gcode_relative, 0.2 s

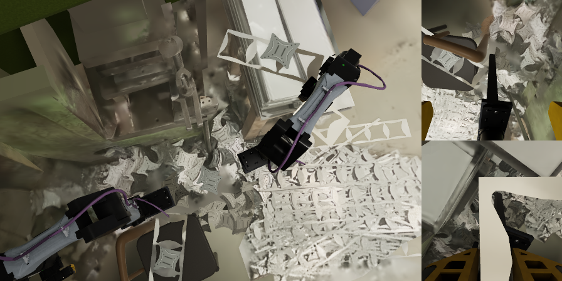R 83 -413 875, 3 -2 -100, -92 -39 -2, 23. L -30 489 870, 0 -1 -100, 99 12 0, 93. Camera -72 17 1759, 19 -8 -98, -41 -91 0

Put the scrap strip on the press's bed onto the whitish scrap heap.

T1 G91 G1 X-20.4 Y-21.5 Z-5.5 A-0.2 B0.8 C-5.4 S9.0
